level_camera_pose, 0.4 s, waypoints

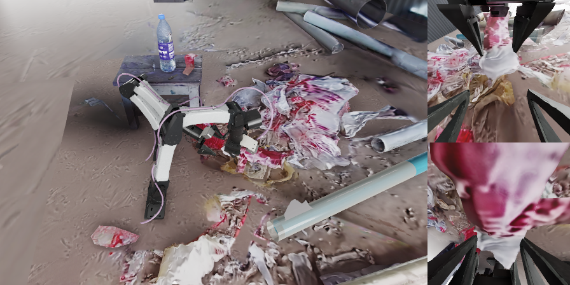R 94 896 949, 5 97 25, -37 25 -90, 65. L 15 919 997, 86 39 -33, -45 25 -86, 89. Camera 1075, 0 67 74, 100 1 0
R523724487505597525463525410065 L504730499586539467455525414089

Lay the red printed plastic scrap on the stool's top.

R523724487505597525464525410054 L505728497590532470461527412089
